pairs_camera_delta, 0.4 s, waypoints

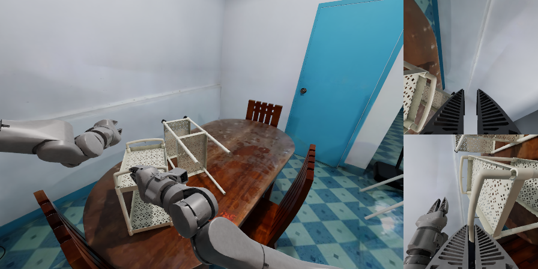R -244 135 580, -69 -7 72, 12 97 21, 12. L -391 -36 753, -19 -24 95, -39 -87 -30, 27. Base. Camera 729, 1 -89 -45

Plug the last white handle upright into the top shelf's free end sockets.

R: position x=-1 y=+1 z=+1 rotation rx=+0.3 ry=-0.4 rz=+0.1 grip=-12 | L: rotation rx=+0.0 ry=+0.0 rz=+0.0 grip=+1 | base forward=+0 left=+0 turn_left=+0.0
